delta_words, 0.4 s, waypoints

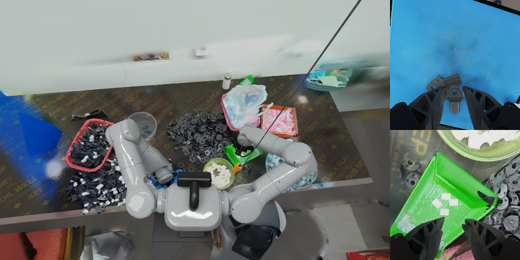R 298 1241 507, 3 100 8, -89 -1 45, 31. L -149 1335 312, 0 100 0, -89 0 -46, 23. Camera 1358, 1 89 46, 100 -2 0

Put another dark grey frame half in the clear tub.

R left 25 up 20 near 10 tipaway 0 open 1 L up 6 away 2 tipaway 0 close 23
